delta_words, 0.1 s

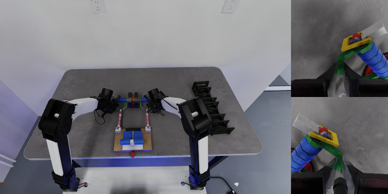R 37 785 570, -19 85 49, 67 48 -56, 8. L -199 786 568, 19 85 49, 66 -48 57, 7. Camera 815, 0 76 64, 100 0 0

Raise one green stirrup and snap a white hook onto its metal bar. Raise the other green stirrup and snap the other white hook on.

R right 2 up 6 near 2 tipnear 9 ccw 1 close 8 L right 2 up 6 near 4 tipnear 10 ccw 1 close 7
